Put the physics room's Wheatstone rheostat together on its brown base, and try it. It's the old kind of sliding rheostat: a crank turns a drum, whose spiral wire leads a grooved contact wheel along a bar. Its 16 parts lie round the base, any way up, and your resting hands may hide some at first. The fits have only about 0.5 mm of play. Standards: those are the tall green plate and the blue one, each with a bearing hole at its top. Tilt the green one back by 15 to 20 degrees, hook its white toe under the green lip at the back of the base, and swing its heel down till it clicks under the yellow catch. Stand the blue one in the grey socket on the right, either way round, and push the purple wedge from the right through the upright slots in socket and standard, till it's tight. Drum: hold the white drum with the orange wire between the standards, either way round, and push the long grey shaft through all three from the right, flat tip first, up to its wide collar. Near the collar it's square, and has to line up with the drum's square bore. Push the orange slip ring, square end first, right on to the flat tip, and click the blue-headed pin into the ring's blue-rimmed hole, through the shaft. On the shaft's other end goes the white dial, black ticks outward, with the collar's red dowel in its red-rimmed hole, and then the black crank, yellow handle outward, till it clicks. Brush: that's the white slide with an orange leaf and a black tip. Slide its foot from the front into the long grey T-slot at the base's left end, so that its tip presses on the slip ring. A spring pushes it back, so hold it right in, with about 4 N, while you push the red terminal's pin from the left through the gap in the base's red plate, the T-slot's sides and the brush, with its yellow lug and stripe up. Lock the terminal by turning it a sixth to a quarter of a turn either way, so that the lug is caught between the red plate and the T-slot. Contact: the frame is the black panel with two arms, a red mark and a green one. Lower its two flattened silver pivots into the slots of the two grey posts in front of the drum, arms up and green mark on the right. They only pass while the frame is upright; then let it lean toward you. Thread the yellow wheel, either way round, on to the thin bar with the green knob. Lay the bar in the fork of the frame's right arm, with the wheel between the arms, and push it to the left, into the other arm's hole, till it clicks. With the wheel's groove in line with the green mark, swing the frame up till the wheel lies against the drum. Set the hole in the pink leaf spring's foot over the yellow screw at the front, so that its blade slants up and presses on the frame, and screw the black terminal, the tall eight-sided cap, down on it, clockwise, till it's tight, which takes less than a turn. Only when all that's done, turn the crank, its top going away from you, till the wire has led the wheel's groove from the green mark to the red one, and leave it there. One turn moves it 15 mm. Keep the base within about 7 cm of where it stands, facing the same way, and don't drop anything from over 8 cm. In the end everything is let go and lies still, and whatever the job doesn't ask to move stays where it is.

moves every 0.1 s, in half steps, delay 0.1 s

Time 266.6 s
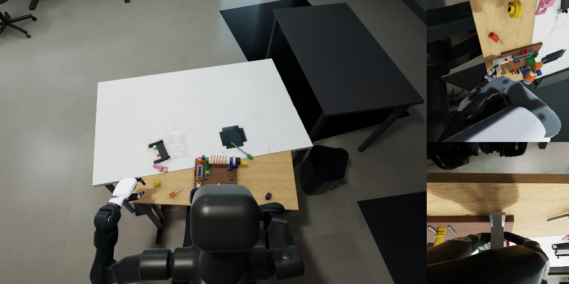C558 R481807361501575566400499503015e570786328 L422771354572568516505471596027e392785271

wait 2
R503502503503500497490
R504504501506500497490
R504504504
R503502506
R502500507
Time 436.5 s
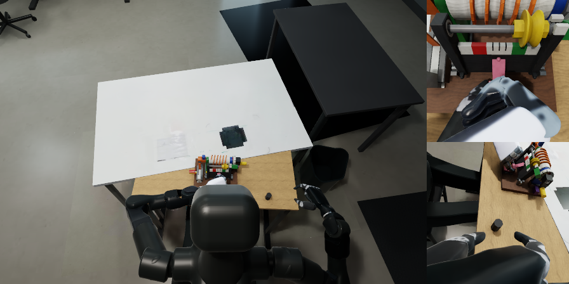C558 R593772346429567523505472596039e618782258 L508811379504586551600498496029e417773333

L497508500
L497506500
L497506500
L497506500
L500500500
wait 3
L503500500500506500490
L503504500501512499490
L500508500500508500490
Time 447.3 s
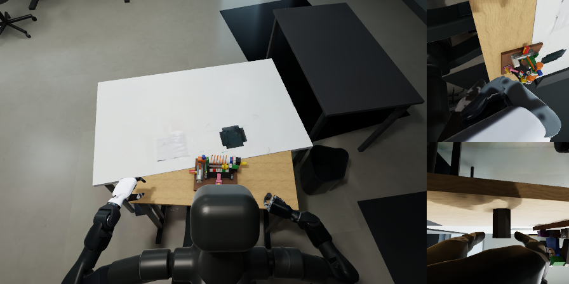C558 R574810357488550586401501486040e625776267 L422771354572567516506471596044e379763261

R495506511
R495508514
R496504513
R496502507
R496500504
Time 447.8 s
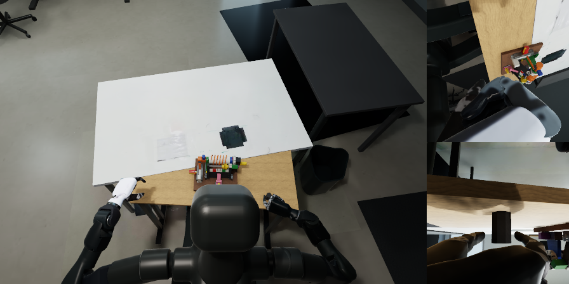C558 R573812359488550586401501486040e624777269 L422771354572567516506471596044e379763261

hold
hold
hold
R500500500500500500460
R500500500500500500460
R500500500500500500480
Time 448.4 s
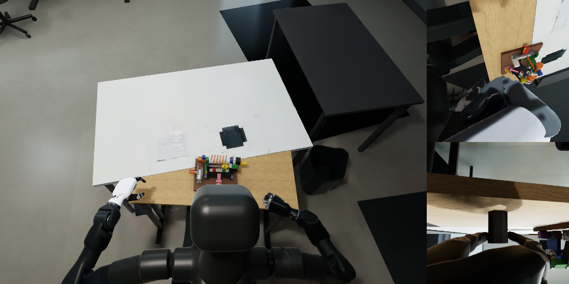C558 R573812359488549586401500486025e624777269 L422771354572567516506471596044e379763261

R500500500500500500480
R500500500500500500480
R500482500
R500464500
R501452499
R506450500
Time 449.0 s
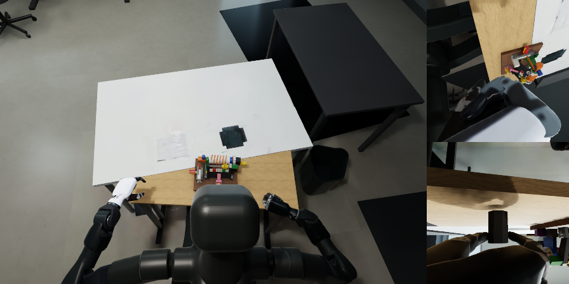C558 R571807359486550585401500484025e625776269 L422771354572567516506471596044e379763261

R504468498e523468505
R504486498e516478504
R504498498
R503496503
R501496501
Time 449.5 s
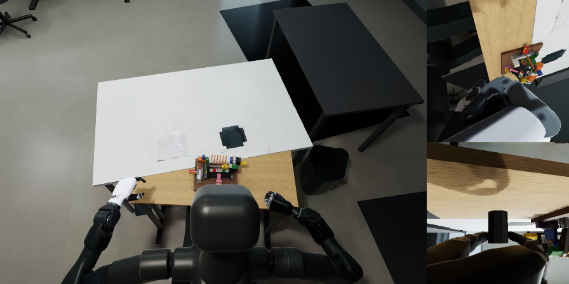C558 R572804359487550586401500485025e628772270 L422771354572567516506471596044e379763261

R501496501
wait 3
R470494508500508500490
R441490513500514500490
R427486507500510503490
R422486509500512503490e482524527
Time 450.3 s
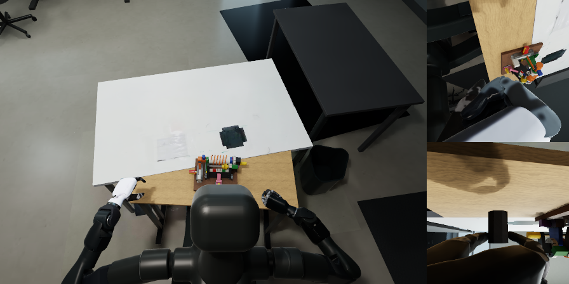C558 R568802361494550586400501493025e626774271 L422771354572567516506471596044e379763261

R421486513501516501490e481524537
R413482513503512503490
R435480510504506504490
R434484512503508503490
R428486514501514501490e463532553
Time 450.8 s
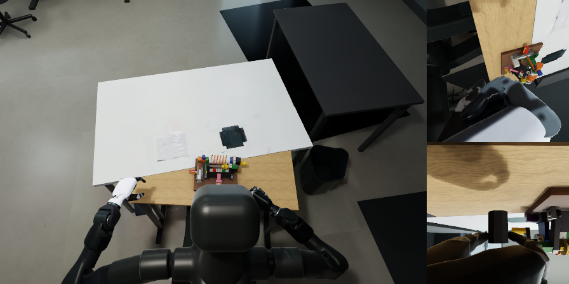C558 R553801364505551586400501506025e620782277 L422771354572567516506471596044e379763261

R411480515503516503490e451536569
R431476512504506504490
R431474514504506504490
R427482516503514500490
R408480515503516503490e415540571
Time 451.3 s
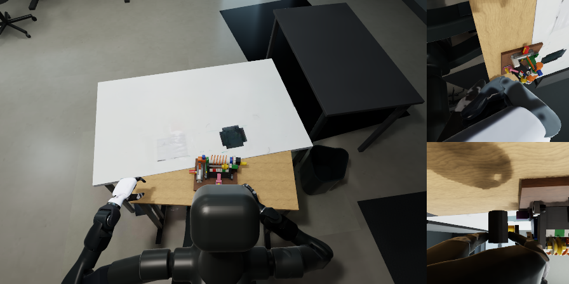C558 R540799367518551584402502520025e610789288 L422771354572567516506471596044e379763261

R424480508503508506490e448516566
R427474513504506504490
R428476520504514501490
R416476519504514504490
R428484509503506506490e433506555
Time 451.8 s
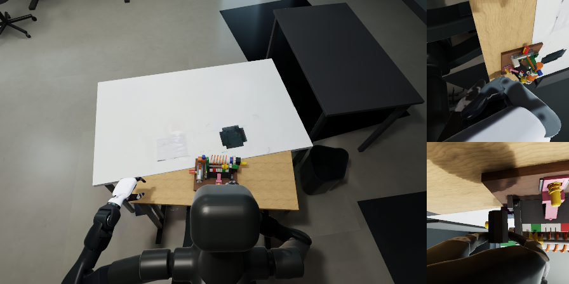C558 R523796371530550581406501534025e592796301 L422771354572567516506471596044e379763261

R441486507502506504490e452492559
R455486512503506500490
R455486512503506500490
R459488508501506501490
R468492505e471486539
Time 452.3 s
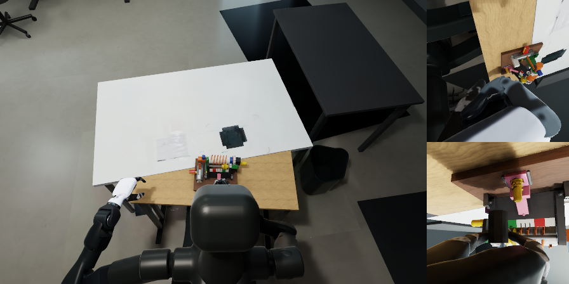C558 R513795372535551579408500540025e580797309 L422771354572567516506471596044e379763261

R475498503e485482539
R480500506503500500490
R489506506
R490510504501504499490
R487510502
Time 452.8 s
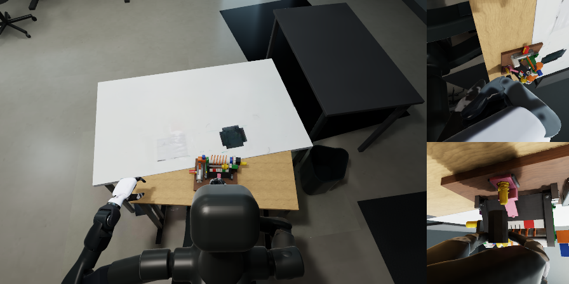C558 R510796373536550579409500542025e576795313 L422771354572567516506471596044e379763261

R489508500e490498507
R493504499e497496509
hold
R500496503
hold
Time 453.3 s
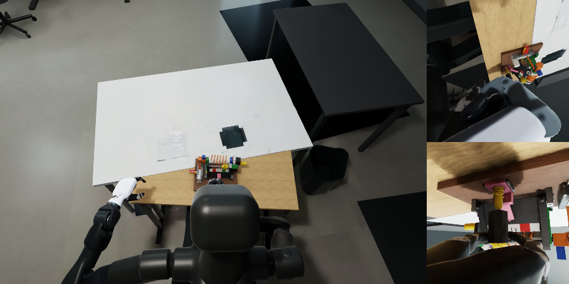C558 R508797373536550579409500542025e575795314 L422771354572567516506471596044e379763261

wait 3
R501504499
R503508497
R503508497
R503504497
R503504497
hold
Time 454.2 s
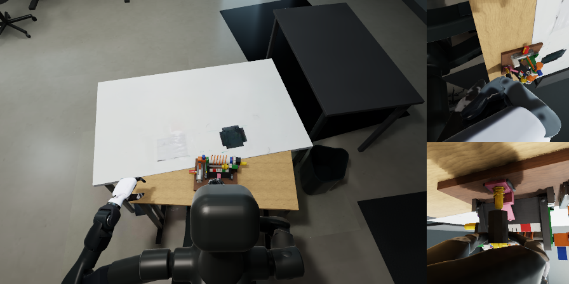C558 R509798373537550578409500542025e575795314 L422771354572567516506471596044e379763261

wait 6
R497500500500500503490
hold
R499502499
R500504500
R500506500
R500508500
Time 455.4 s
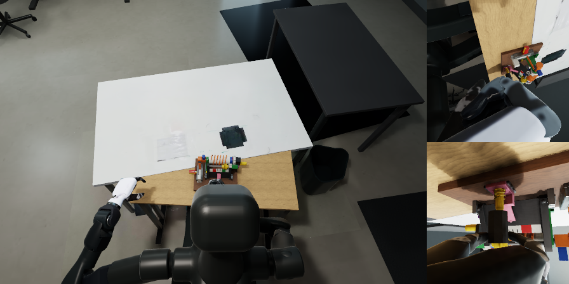C558 R509798373536550579409499542025e575796313 L422771354572567516506471596044e379763261

R500508500
R500508500
R500512500
R500514500
R500518500
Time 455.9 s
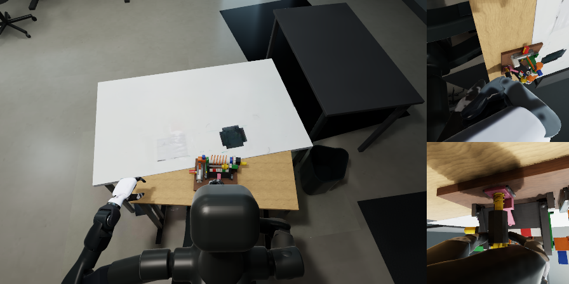C558 R508800373536550579409499542025e576796312 L422771354572567516506471596044e379763261

R500518500
R500518500
R500518500
R500516500
R499518499
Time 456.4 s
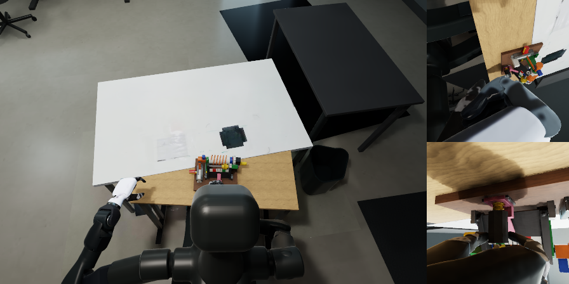C558 R508803373536550579409498542025e576797311 L422771354572567516506471596044e379763261

R500516497
R500510497
R500506497
R500506497
R500506497
R500506497
R500504497
R500504497
R500504497
R500500500
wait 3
R499498501
R499496504
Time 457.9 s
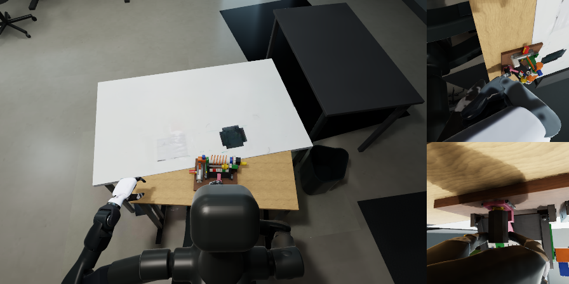C558 R508805373536550579409498542025e575797310 L422771354572567516506471596044e379763261

R499496504500514500490
R500496503503530500490
R499500501503538500490
R493504499500538503490
R491508497499538501490e408522457
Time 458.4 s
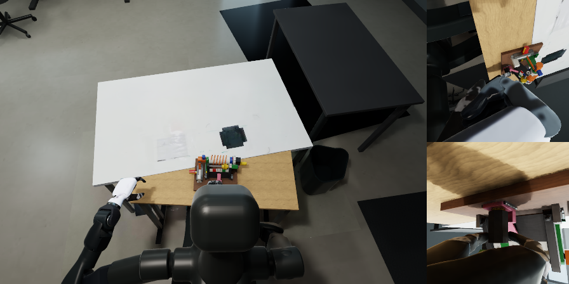C558 R508805373549549572418499557025e566800308 L422771354572567516506471596044e379763261

R491506497499538501490e406518457
R494506497497524503490
R493504496497508503490
R501502496
R506502497
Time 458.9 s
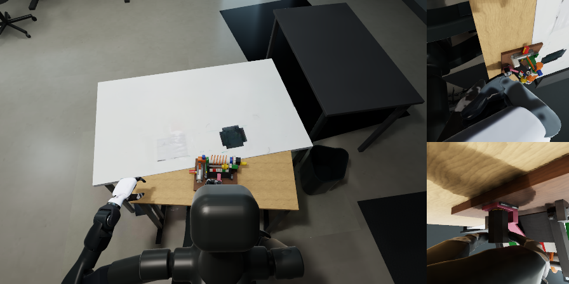C558 R508805373562550560432498573025e553802302 L422771354572567516506471596044e379763261

R500500500
R500500500
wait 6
R500500500500500500532
R500500500500500500532
R500500500500500500522
R500496503501500501506
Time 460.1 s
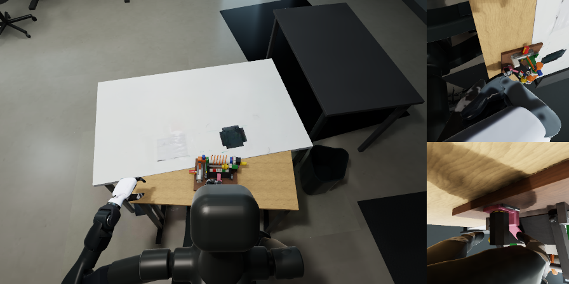C558 R508806373562550560431499573046e555802302 L422771354572567516506471596045e379763261

R500496503
R500496503
hold
R500494503501474499500
R500490503500448500500
R517492505503440497500
R530494509506440494500
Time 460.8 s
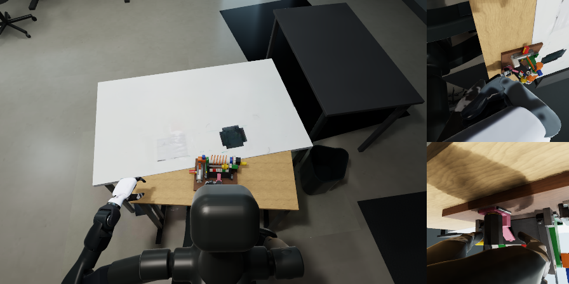C558 R505806372546553572417498555047e563801304 L422771354572567516506471596045e379763261

R530496509506440494500
R530496512506440494500
R529494513506440494500e624416555
R527494518506440494500e607410555
R527494521507440493500
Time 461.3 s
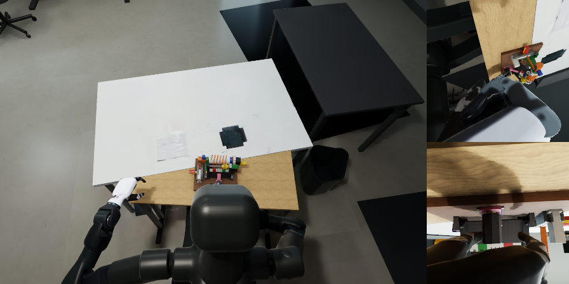C558 R506806371495552585400496496047e593788314 L422771354572567516506471596045e379763261

R527494523507442496500
R523494525507442496500
R520494525506442494500
R516492526504442496500
R512492525506440497500
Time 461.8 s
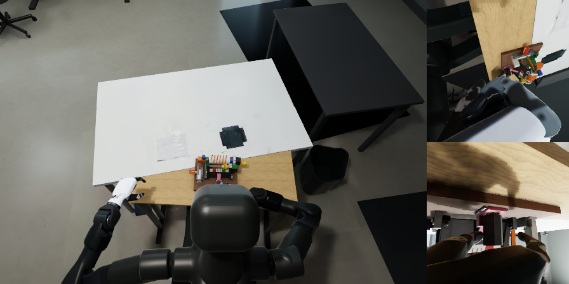C558 R508806371454551573414497448047e604773323 L422771354572567516506471596045e379763261

R508492527507466498500
R501490525504492498500
R493492507501500501460
R496496499500500500460
R499500499500500500471
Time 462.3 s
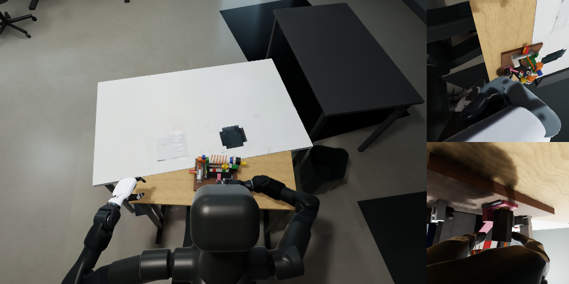C558 R509805374441550563427499432029e601767331 L422771354572567516506471596045e379763261

R501500501500500500480
R500500500500500500480
R500500500500500500480
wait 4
R500500500500516500490
R500504500500532500490
R504510496500540500490
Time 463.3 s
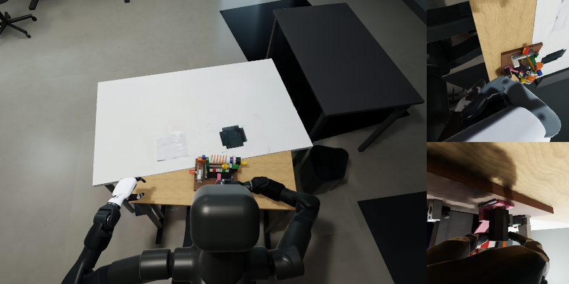C558 R508805374447550568421499439025e602768329 L422771354572567516506471596045e379763261

R510508493500542500490
R512508490499542499490
R510508490497542500490
R504510490499540501490
R497514494499540501490
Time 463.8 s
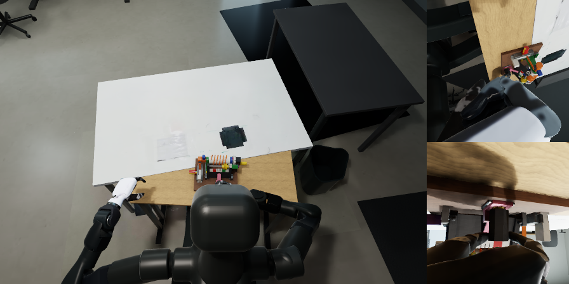C558 R509805373471549582406499467025e603775321 L422771354572567516506471596045e379763261

R491518497497542500490
R491516497497542500490
R500514492496542499490
R505512486494542497490
R505510483494542497490
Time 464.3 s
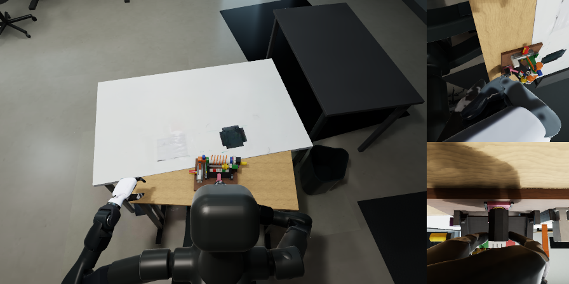C558 R509805373501548587400499502025e595786315 L422771354572567516506471596045e379763261

R501510487496540499490
R494514494496540502490
R492518500497542503490
R490518499497542503490
R493516493496542502490
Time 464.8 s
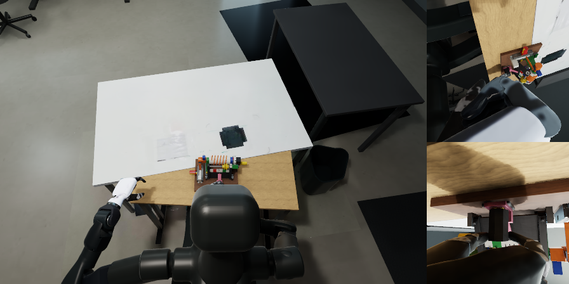C558 R509805373531548582407499536025e580796309 L422771354572567516506471596045e379763261

R497512486493542496490
R497510480491540495490
R494510483494540497490
R497512494497544500490
R496514496496528502490e437510473
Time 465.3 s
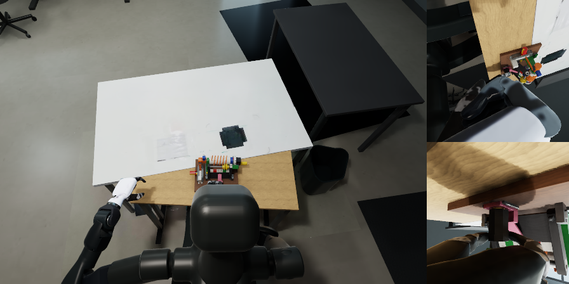C558 R509805372561547564427501569025e560802305 L422771354572567516506471596045e379763261

R493514496496510502490e470506480
R496512496
R500512497
R500500500500500500490
hold
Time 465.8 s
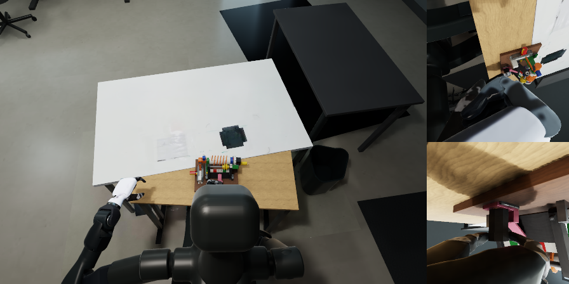C558 R509805372564548560431500573025e554802302 L422771354572567516506471596045e379763261

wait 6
R500502500500500500532
R500502500500500500532
R500502500500500500522
R500496500500500500506
hold
hold
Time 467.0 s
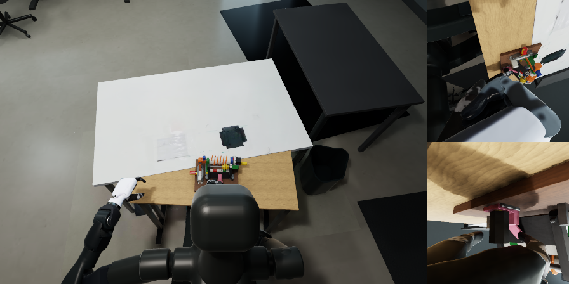C558 R509806372564548560431501573047e555802302 L422771354572567516506471596045e379763261

hold
R499496501499474504500
R500494500499448507500
R518492504501440501500
R531498508504440496500
R531496511506440494500
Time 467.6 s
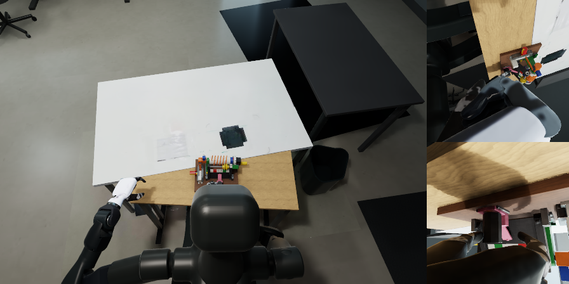C558 R506806371537553576411498545047e571800305 L422771354572567516506471596045e379763261

R530496512506438494500
R529494516507440493500e624414555
R529494519507440493500e606408557
R527496523507440493500
R526496525507440496500
